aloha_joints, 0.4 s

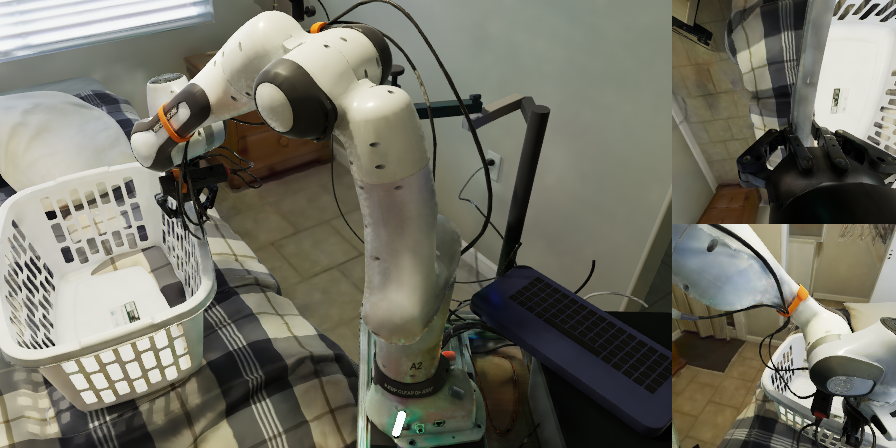R joints -21 15 -17 -117 6 132 22, 469 -353 190, -1 1 -100, 88 47 0, 32. Camera 84 680 980, 5 -80 -60, -100 -6 0
[-0.369, 0.258, -0.289, -2.043, 0.100, 2.295, 0.382, 0.38]

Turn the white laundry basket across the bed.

[-0.307, 0.092, -0.297, -2.227, 0.039, 2.322, 0.703, 0.00]
